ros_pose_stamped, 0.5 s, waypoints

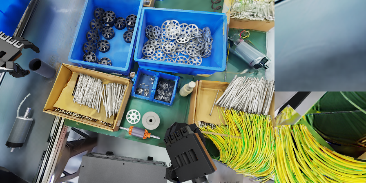R 369 -293 112, 12 -48 -87, -99 0 -13, 58, tips -89 -70 152, -124 -147 148, -84 -148 150, -37 -91 43, -19 -109 35. L 648 493 145, -14 19 -97, 94 33 -8, 103, tips -93 62 158, -141 170 150, -119 193 147, -37 90 42, -18 109 35. Camera 414 -128 766, 22 9 -97, 11 -99 -7
right_pose: {position: {x: 0.3690, y: -0.2931, z: 0.1119}, orientation: {x: 0.671, y: -0.695, z: 0.222, w: 0.131}}
right_gripper: {position: 0.0581}
right_thumb: {thumb_x: -0.0894, thumb_y: -0.0700, thumb_z: 0.1516}
right_index: {index_x: -0.1235, index_y: -0.1469, index_z: 0.1475}
right_middle: {middle_x: -0.0838, middle_y: -0.1483, middle_z: 0.1503}
right_ring: {ring_x: -0.0374, ring_y: -0.0905, ring_z: 0.0427}
right_little: {little_x: -0.0190, little_y: -0.1092, little_z: 0.0346}
left_pose: {position: {x: 0.6483, y: 0.4925, z: 0.1451}, orientation: {x: -0.578, y: -0.807, z: -0.034, w: 0.113}}
left_gripper: {position: 0.1035}
left_thumb: {thumb_x: -0.0931, thumb_y: 0.0620, thumb_z: 0.1583}
left_index: {index_x: -0.1410, index_y: 0.1701, index_z: 0.1504}
left_middle: {middle_x: -0.1189, middle_y: 0.1934, middle_z: 0.1469}
left_ring: {ring_x: -0.0369, ring_y: 0.0904, ring_z: 0.0423}
left_little: {little_x: -0.0182, little_y: 0.1090, little_z: 0.0352}

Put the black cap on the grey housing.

right_pose: {position: {x: 0.4602, y: -0.2113, z: 0.1804}, orientation: {x: 0.595, y: -0.779, z: 0.165, w: 0.113}}
right_gripper: {position: 0.0564}
right_thumb: {thumb_x: -0.0898, thumb_y: -0.0701, thumb_z: 0.1516}
right_index: {index_x: -0.1234, index_y: -0.1467, index_z: 0.1476}
right_middle: {middle_x: -0.0842, middle_y: -0.1487, middle_z: 0.1500}
right_ring: {ring_x: -0.0378, ring_y: -0.0908, ring_z: 0.0422}
right_little: {little_x: -0.0193, little_y: -0.1094, little_z: 0.0342}
left_pose: {position: {x: 0.6482, y: 0.4927, z: 0.1452}, orientation: {x: -0.578, y: -0.807, z: -0.034, w: 0.114}}
left_gripper: {position: 0.1027}
left_thumb: {thumb_x: -0.0931, thumb_y: 0.0622, thumb_z: 0.1582}
left_index: {index_x: -0.1411, index_y: 0.1702, index_z: 0.1504}
left_middle: {middle_x: -0.1190, middle_y: 0.1935, middle_z: 0.1469}
left_ring: {ring_x: -0.0369, ring_y: 0.0905, ring_z: 0.0426}
left_little: {little_x: -0.0180, little_y: 0.1090, little_z: 0.0358}
